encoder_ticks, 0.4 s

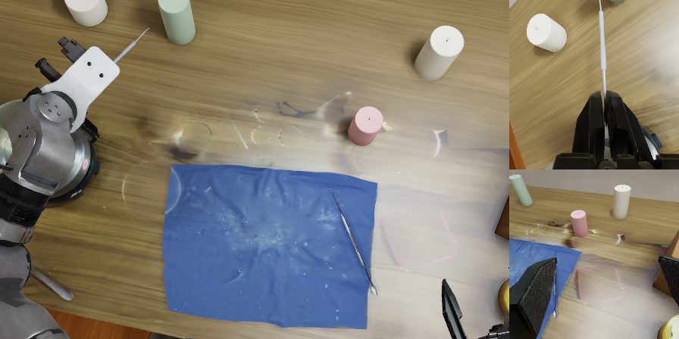R joints 6 -25 -58 -32 18 52 70, 229 -275 181, 88 38 -29, 38 -92 -6, 82. L joints -60 64 -33 12 -21 64 -35, 390 283 133, 59 4 -81, -44 -82 -37, 2. Camera 117 -16 973, 24 5 -97, 21 -98 0
2111,1762,1392,1679,2250,2639,2840,82,1369,2781,1675,2190,1807,2771,1653,2

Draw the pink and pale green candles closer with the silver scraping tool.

2111,1762,1392,1679,2250,2639,2840,82,1338,2743,1652,2249,1830,2775,1663,0
